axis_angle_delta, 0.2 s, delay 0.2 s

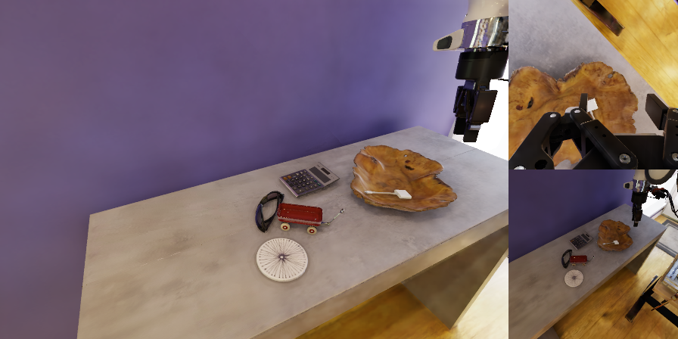R 373 119 194, -19 10 -98, -60 78 20, 67. Camera 146 759 453, 74 -41 -54, -50 -86 -3

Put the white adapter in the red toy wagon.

position: 4.6 2.5 -4.8; rotation: 0.17 -0.19 0.97 8.7; gripper: 5.9
